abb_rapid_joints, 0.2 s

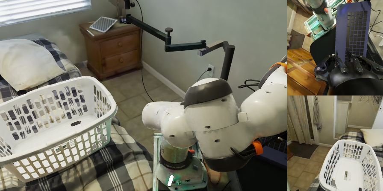R joints -93 -56 -71 -130 -42 84 71, -385 3 290, 30 4 -95, -48 -86 -19, 40. Camera 84 680 980, 5 -80 -60, -100 -6 0
MoveAbsJ [-92.9,-55.8,-70.7,-130.3,-42.2,84.0,71.4], vmax, fine, tool0;
g_MoveTo 39.7;

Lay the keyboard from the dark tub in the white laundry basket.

MoveAbsJ [-75.8,-41.4,-79.0,-119.2,-38.3,76.5,74.1], vmax, fine, tool0;
g_MoveTo 80.8;
